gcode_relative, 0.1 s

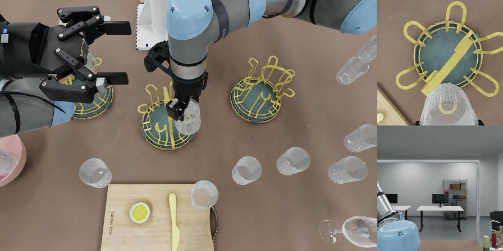R 594 -65 540, 1 100 0, 100 -1 0, 88. L 524 41 226, 7 5 -100, -76 65 -2, 67. Camera 834 -16 815, -40 9 -91, 7 100 7

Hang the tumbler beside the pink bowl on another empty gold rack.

T2 G91 G1 X0.0 Y-0.1 Z-5.7 A0.0 B0.0 C0.0 S26.4
